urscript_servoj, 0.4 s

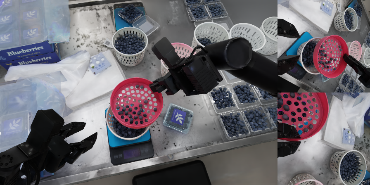R joints -48 -10 57 -95 -106 60 -72, 421 121 214, 37 30 -88, 54 -84 -6, 7. L joints -14 126 -67 -127 64 -19 -20, 281 370 271, 41 -49 -77, -77 -64 0, 44. Camera 135 249 826, 40 -10 -91, -21 -98 1
servoj([-0.8463, -0.1715, 0.9959, -1.6506, -1.8494, 1.0496, -1.2564]) # right
rq_move(239) # right
servoj([-0.2497, 2.2039, -1.1626, -2.2099, 1.1231, -0.3303, -0.3460]) # left
rq_move(147) # left

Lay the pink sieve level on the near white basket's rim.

servoj([-0.8524, -0.1301, 1.1376, -1.6505, -1.8167, 0.9165, -1.2407]) # right
rq_move(255) # right
rq_move(145) # left
